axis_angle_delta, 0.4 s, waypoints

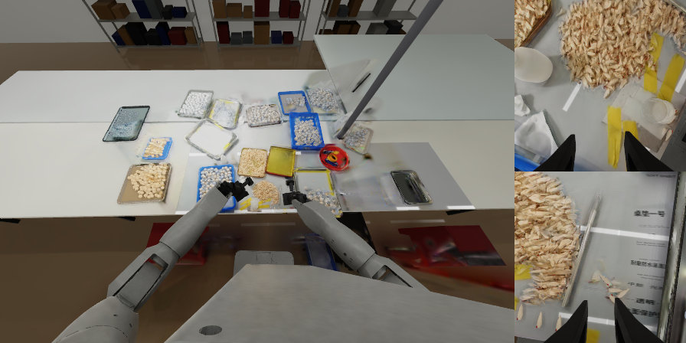R 476 -121 78, 41 11 -91, 16 -99 -5, 21. L 490 137 108, 26 -43 -86, -85 -53 1, 38. Base. Head 0 62. Camera 162 59 983, 48 1 -88, 2 -100 0

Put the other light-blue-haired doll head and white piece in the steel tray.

right position: -6.4 9.7 -2.4; rotation: 0.16 0.47 -0.87 6.5; gripper: 2.2
left position: -0.6 15.6 -3.0; rotation: 0.76 0.44 0.48 7.2; gripper: 3.8
base: 0.0 0.0 0.0
